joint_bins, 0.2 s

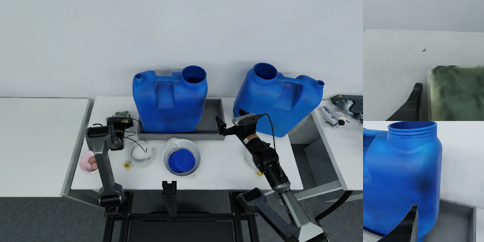R joints 21 47 -48 0 20 0, 279 -187 351, 89 36 -26, 37 -93 -4, 100. L joints 8 128 -43 1 -63 0, 474 365 10, 95 14 -29, 13 -99 -4, 93. Camera -129 21 996, 51 -2 -86, 0 -100 2

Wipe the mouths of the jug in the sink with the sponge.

126 128 128 131 128 126 255 128 123 131 127 132 129 239
